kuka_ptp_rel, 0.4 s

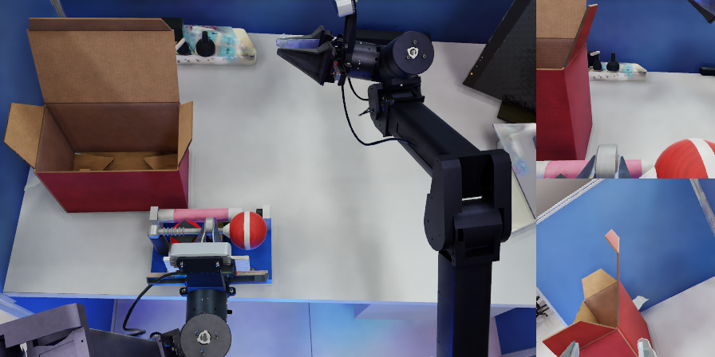R joints 9 140 104 63 -77 57, 522 -61 245, 6 99 12, 86 1 -51, 36. L joints -71 106 29 75 -71 -4, 264 49 134, 100 1 -3, 1 -100 5, 12. Camera 6 4 868, 43 -5 -90, -1 -100 5

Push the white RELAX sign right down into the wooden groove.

R: GRIP(36.4)
L: PTP_REL {A1 0.00, A2 2.89, A3 -0.34, A4 3.77, A5 0.01, A6 0.39}
L: GRIP(0.0)
